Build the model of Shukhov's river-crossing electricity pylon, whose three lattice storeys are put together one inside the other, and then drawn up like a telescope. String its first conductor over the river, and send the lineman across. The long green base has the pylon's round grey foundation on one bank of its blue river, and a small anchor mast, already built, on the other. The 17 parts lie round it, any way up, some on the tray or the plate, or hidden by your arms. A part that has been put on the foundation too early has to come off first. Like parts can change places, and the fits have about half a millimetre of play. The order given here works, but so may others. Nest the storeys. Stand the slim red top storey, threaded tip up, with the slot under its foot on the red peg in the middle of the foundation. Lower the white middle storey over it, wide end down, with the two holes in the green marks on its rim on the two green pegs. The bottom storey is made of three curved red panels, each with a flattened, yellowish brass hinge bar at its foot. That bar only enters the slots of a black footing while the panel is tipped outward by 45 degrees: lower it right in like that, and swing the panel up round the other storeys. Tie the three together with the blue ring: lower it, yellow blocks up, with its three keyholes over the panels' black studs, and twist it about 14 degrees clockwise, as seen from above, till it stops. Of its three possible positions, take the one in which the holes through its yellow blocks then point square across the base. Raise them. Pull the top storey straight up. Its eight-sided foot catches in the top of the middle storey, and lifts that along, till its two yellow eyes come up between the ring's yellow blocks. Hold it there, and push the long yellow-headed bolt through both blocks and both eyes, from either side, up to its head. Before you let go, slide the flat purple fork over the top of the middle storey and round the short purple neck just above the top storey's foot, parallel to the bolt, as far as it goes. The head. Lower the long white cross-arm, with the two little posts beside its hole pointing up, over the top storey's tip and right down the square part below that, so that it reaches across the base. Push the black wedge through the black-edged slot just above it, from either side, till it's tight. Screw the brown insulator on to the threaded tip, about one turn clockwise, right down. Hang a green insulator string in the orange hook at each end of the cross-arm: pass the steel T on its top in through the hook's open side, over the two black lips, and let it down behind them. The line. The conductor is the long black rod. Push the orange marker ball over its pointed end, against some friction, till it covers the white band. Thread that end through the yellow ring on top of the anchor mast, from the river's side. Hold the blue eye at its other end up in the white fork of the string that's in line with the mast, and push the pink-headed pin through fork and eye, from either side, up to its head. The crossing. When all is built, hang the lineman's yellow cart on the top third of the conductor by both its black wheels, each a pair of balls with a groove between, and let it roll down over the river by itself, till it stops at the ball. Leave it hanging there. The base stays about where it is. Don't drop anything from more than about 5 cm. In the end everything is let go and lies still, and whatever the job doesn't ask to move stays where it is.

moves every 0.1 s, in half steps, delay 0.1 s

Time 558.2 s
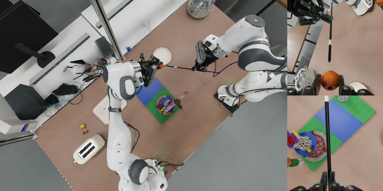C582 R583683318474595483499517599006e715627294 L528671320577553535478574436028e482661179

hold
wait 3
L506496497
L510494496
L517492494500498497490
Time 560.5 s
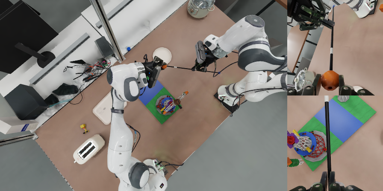C582 R583683318474595483499517599006e715627294 L533670319578553535479574436028e482658177

hold
L499502501
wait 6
L501504504
L504506504
L507508507
L509508508
L511508508
L513506510
L517504508
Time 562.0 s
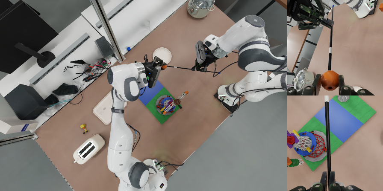C582 R583683318474595483499517599006e715627294 L533671319578552535479573435028e482658177

L518504507
L521504507
L524502504
L528502502
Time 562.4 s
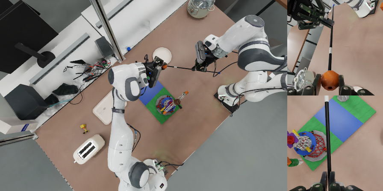C582 R583684318475595483499517598006e715627294 L534672320577552536480574435028e482658177

L533502501
R497498497 L533502498
R497496497 L533500498
R496496496 L531500497
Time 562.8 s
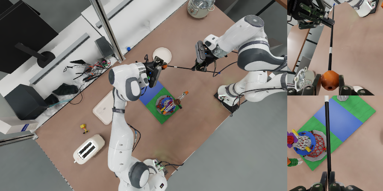C582 R583684318475595483500517598006e715627294 L534672320577552536480574435028e482658177

R496496496 L531498497
R496496496 L531498497
R496496496 L531498497
R496496496 L531500497
R496496496 L531500497
R496494496 L525498494
R496494496 L520496494
R496494496 L514494494
R496494496 L510492493
R496494496 L504490493
R496494496 L500488492
R496496496 L494486492
L489486492
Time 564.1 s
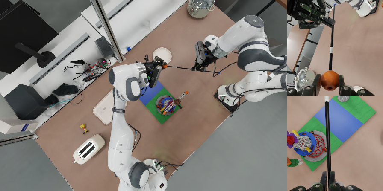C582 R583684318474595483499517599006e715627294 L534672320577552536480574436028e482658177

L489488492
L491488492
L494490492
R503502500 L498490490
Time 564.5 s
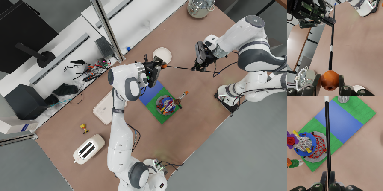C582 R582683318474595483499517599006e715627294 L533671320577552537481574436028e482658177

R504502501 L498490490
R504502501 L498490490
R504502501 L498490493
R504502501 L499492496
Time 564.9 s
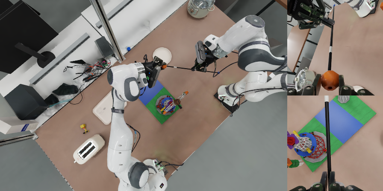C582 R582683318474595483499517599006e715627294 L532671319578552535480574436028e482658177

R504502501
R504502501
L503502503
L503502503
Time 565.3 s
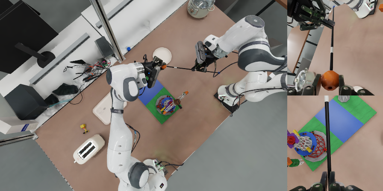C582 R583683318474595483499517599006e715627294 L532670319578552535479574436028e482658177

hold
L499502501
L497504503
L497502503
hold
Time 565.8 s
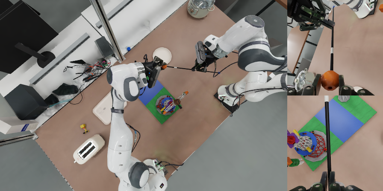C582 R583683318474595483499517598006e715627294 L532670319578552535479574436028e482658177

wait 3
L501502501
L504504504
L507506504
L509508506
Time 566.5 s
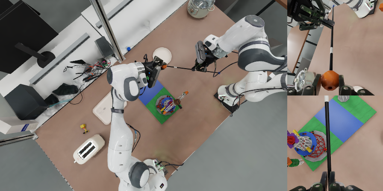C582 R583683318474595483499517598006e715627294 L533670319578553535479574436028e482659177

L509508508
L509508508
L511506508
L514506508
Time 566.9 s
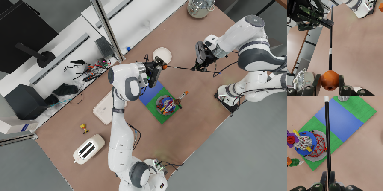C582 R583684318475595483499518598006e715627294 L534671319578553534478573436028e483659178

L518504507
L521504504
R496498499 L525506502
R496498499 L530506501
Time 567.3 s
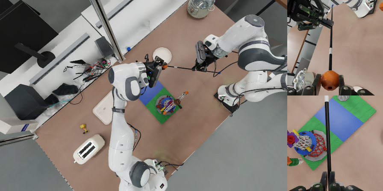C582 R583684318475595483500518598006e715627294 L534671319577553535478574436028e483659178

R496498499 L530508501
R496498499 L528508500
R496498499 L530508498
R496498499 L530508498
